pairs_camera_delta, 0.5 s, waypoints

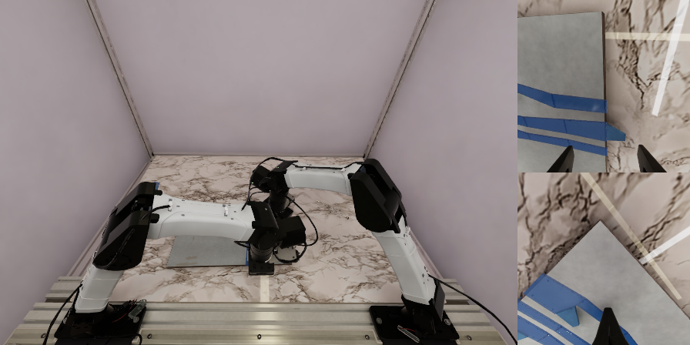R 53 186 750, -6 75 66, 75 47 -46, 0. L 4 267 617, -3 62 78, 3 78 -62, 55. Camera 647, 2 -77 -64

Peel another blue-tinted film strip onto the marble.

R: position x=+5 y=+26 z=+14 rotation rx=-1.6 ry=+1.2 rz=-1.8 | L: position x=-5 y=+11 z=+10 rotation rx=-0.2 ry=-0.1 rz=+0.3 grip=+1
